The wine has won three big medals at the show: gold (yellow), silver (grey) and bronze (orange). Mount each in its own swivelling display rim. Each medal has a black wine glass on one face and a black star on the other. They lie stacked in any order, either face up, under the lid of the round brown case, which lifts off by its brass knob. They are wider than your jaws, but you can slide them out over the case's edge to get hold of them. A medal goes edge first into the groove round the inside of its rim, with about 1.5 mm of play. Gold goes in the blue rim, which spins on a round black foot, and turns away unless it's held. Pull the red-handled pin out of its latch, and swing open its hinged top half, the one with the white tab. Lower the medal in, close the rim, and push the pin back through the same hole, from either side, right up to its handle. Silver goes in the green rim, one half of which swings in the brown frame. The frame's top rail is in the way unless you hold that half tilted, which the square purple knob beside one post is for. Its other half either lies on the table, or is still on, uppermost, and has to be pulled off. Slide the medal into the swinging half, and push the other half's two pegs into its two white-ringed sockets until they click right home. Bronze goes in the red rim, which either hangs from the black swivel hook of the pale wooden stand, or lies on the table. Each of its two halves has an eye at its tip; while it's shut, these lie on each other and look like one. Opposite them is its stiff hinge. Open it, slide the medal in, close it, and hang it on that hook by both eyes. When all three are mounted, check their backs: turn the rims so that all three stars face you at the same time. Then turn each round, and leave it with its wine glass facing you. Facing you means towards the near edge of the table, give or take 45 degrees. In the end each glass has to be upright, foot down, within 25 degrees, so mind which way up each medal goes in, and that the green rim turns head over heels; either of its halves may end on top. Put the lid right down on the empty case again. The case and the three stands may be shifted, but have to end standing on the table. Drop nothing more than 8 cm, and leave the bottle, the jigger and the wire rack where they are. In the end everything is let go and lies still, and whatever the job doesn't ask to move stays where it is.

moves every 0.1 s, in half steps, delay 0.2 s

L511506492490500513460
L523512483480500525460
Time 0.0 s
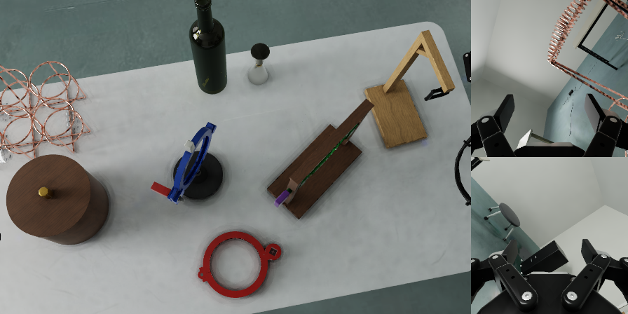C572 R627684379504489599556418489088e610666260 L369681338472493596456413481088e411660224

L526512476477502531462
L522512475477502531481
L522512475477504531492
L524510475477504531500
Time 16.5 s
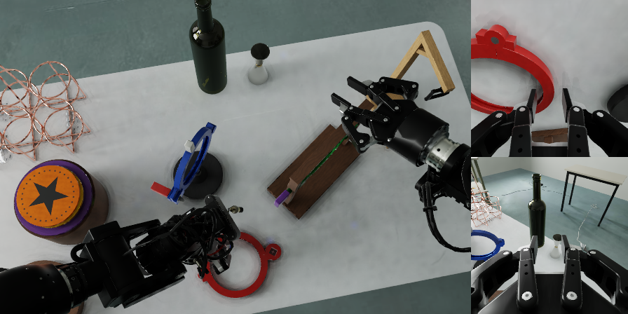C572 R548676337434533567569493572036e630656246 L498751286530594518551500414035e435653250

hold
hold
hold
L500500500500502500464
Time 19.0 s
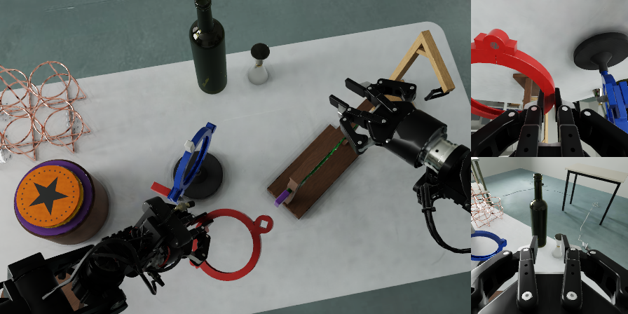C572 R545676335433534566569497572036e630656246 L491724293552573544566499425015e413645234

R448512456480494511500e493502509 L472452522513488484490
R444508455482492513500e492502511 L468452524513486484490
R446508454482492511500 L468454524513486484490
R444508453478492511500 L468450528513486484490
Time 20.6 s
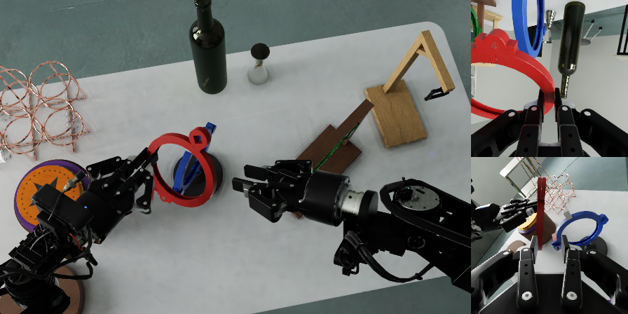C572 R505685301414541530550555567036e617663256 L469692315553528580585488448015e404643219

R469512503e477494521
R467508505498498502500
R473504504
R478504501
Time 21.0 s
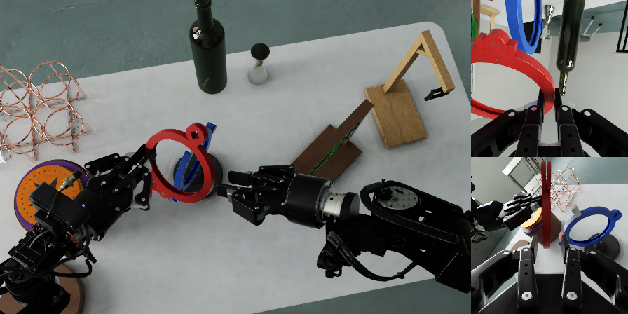C572 R499687300413541528549558566036e613663259 L469692316553527580585488448015e404643219

R482506499
R484506502
R484504502
R484504502
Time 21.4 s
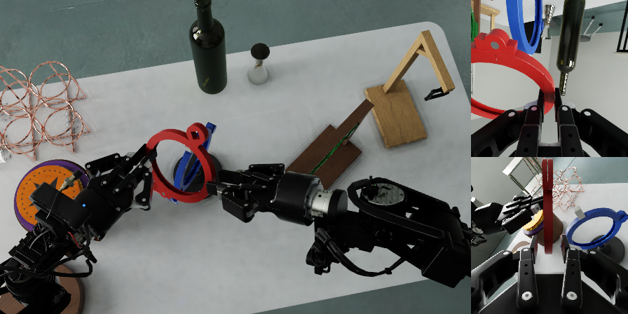C572 R496688301413541528548558565036e610664261 L469692316553526580585488448015e404643219

R484504502e488494510
R490502501e495492507
R494498499
hold
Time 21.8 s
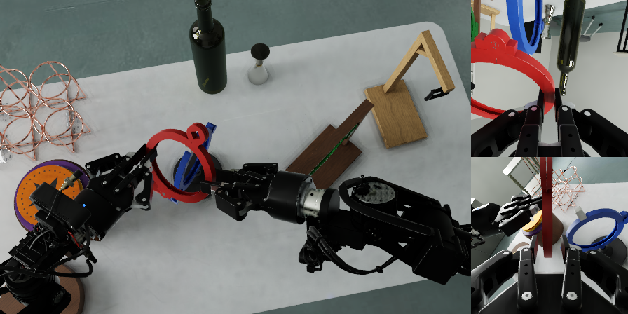C572 R493690301413541527548558565036e608665262 L469692316553526580585487448015e404644219

hold
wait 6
R500502498502500502464
R500506498502500502464
R501508496500500500476
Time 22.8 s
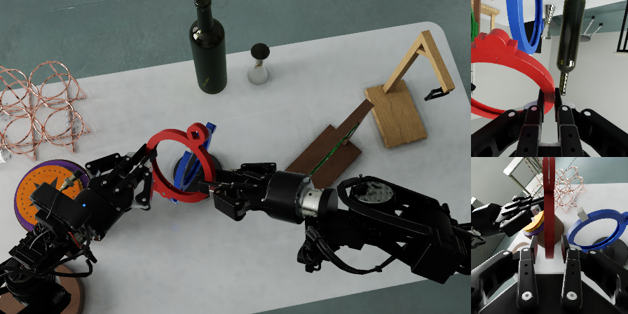C572 R493689301413540527548558566030e607664263 L469692316553526580585487448015e404644219

R500504498500500500487
R500504498500500500487
R500504498500500500487
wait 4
R496504497507508507490 L482502510494492489490
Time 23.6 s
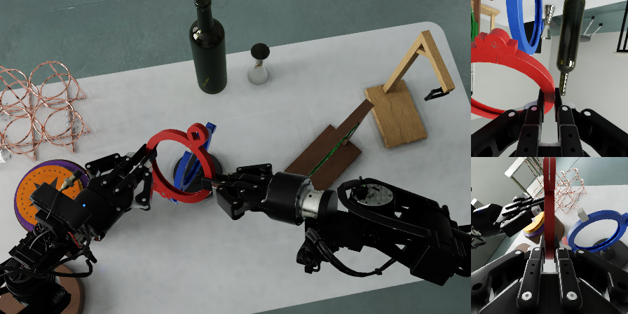C572 R493690301412539528547558566013e607666262 L469692316553526580585488448015e404644219

R493508495514516516490 L465504519487486480490
R491510491513520520490 L461508520485484478490
R491512491513518520490 L461508518485482478490
R489510490513518522490 L461508516483480477490
R489510490513518522490 L462508512483480479490
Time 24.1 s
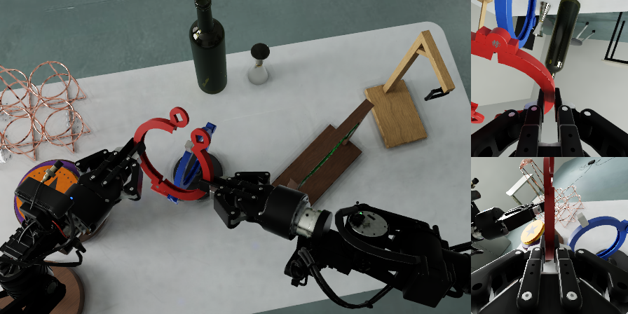C572 R491690301413526541548557567013e607672257 L462692320549526583586472458015e404644219

R489510490513516522490 L464506509485480480490
R489510490513514522490 L467504507487480482490
R493508493506508515490 L477504503492486489490
R493506493506506513490 L480502501491488491490
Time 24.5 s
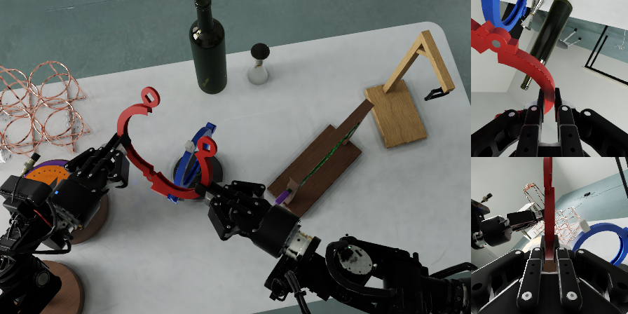C572 R490692300416507554548556568013e604681250 L455693323541528587585454475015e404645218

R492502497510508514490 L477498503492486489490
R493504495508508513490 L478500501492486489490
R494504497505504509490 L484502500495490493490
R494504497504504511490 L484500500495490493490
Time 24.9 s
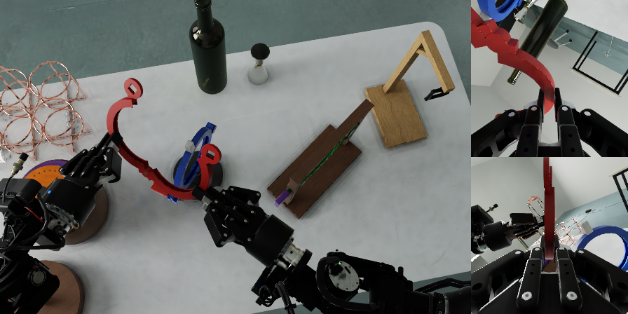C572 R488693299419495559546556569013e600686246 L452693323536531588582445486015e403645217

R494502497508506513490 L482498499495486491490
R493504495510508514490 L480498497494484489490
R494504497506506511490 L482500497495488491490
R496502497 L488502498498494498490
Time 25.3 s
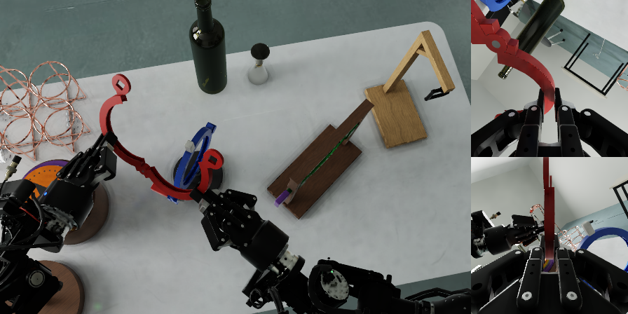C572 R488693298422485561544556570013e596689243 L449693323531532590579439495015e403645216

Re499496508 L494500501
Re502494510 L494498501
R500496502 L494498501
R502496502 L496498501
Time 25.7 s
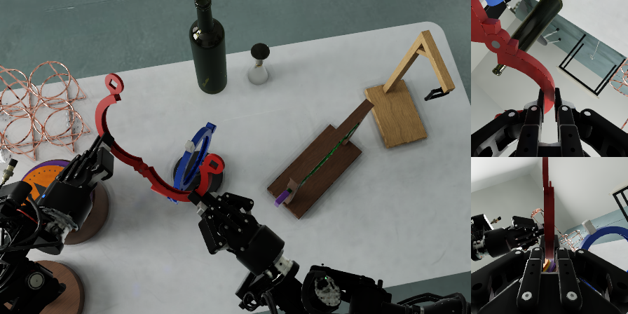C572 R487694298424482563544557570013e594691241 L448694323528533590578437498015e403645215

L496498501
L496500501
L496500501
L496500501
L496500501
L496502499498500500522
L496502499498500500522
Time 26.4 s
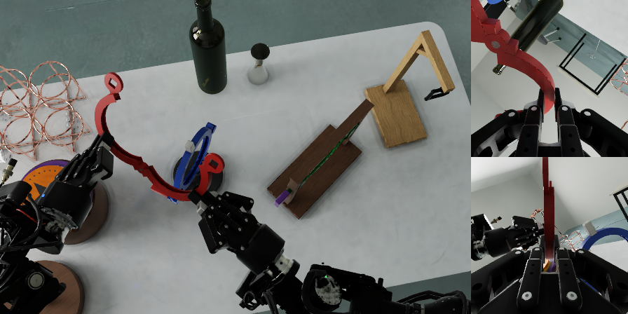C572 R487694298424481562544557570013e594690242 L448693323528532590578437498015e403645215

L498502500500500500518
L507502497
L507502497
L507504497
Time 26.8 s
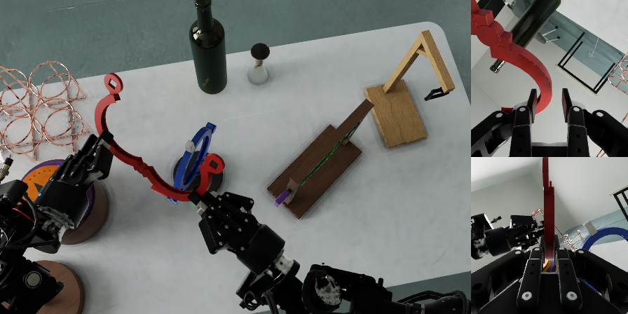C572 R487694298424481562543557570013e594690242 L446693323527532591578437499035e403644215

L504502499
L497494477
L489484454
L468488447495500509500
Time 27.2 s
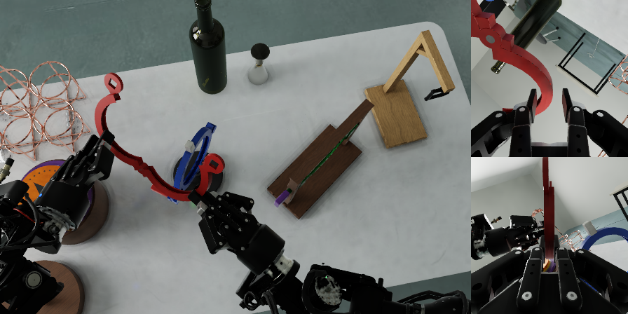C572 R487694298424481562543557570013e594690242 L447693322528532590578437498036e403644214

L457496451489500517500
L449512474486500526500
L448524496483502530500
L450528511481502530500
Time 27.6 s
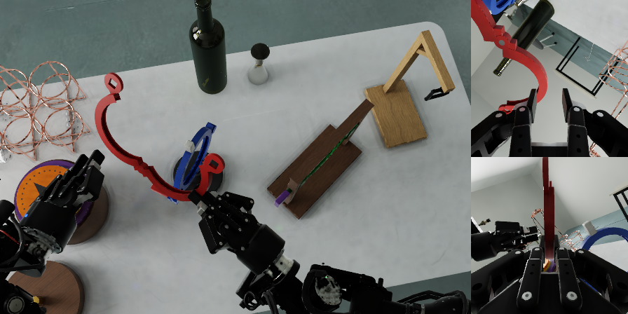C572 R487694298424481562543557570013e594690242 L443692313527539588582443501036e400638207

L449528515481504532500
L455526516479506529500
L455526516480506527500
L455522516480508527500
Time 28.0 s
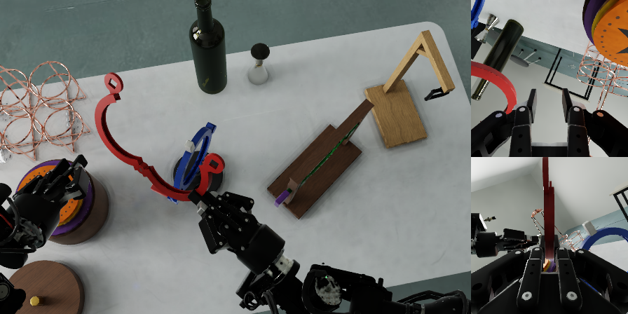C572 R487694298424481562543557570013e594690242 L433699314519557580593463505036e401635209

L456524514478510527500
L456522514478510527500
L458522512478512525500
L466524511483510520500
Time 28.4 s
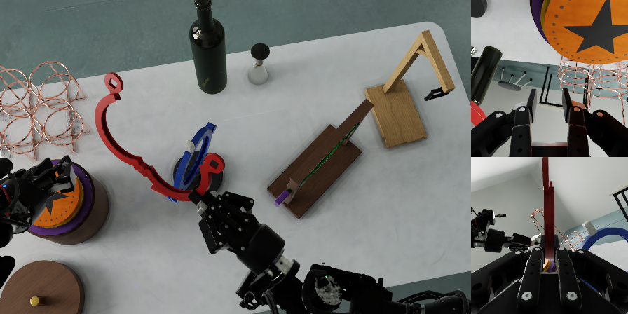C572 R487694298424481562544557570013e594690242 L424705315511573568598482503036e402635215

L474524510488508514500
L483526506488506512500
L487518504491504509500
L495514503495504503500
